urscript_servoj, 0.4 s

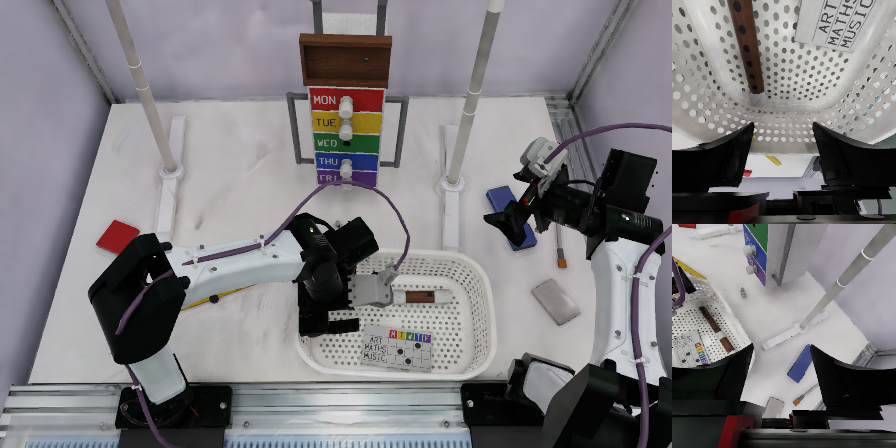R joints -20 61 54 -37 -59 -53, 292 -272 240, 64 67 -37, 76 -61 21, 89. L joints -58 98 67 -52 4 30, 165 54 66, 0 -14 -99, -100 -2 0, 89. Camera -175 0 944, 51 2 -86, 0 -100 -2
servoj([-0.3437, 1.0699, 0.9426, -0.6499, -1.0230, -0.9330]) # right
rq_move(0) # right
servoj([-1.0173, 1.7131, 1.1765, -0.9043, 0.0668, 0.5315]) # left
rq_move(0) # left

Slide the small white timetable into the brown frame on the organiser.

servoj([-1.0201, 1.7295, 1.1915, -0.9185, 0.0688, 0.5339]) # left
